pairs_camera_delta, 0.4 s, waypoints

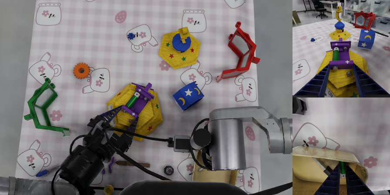R 181 140 941, 0 22 98, 5 -98 22, 14. L -49 44 916, 58 -69 43, 79 59 -13, 52. Camera 968, 0 -21 -98

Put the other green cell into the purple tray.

R: position x=-51 y=-57 z=-121 rotation rx=-5.8 ry=+8.5 rz=+24.9 grip=-14 | L: position x=+0 y=+0 z=+0 grip=-40
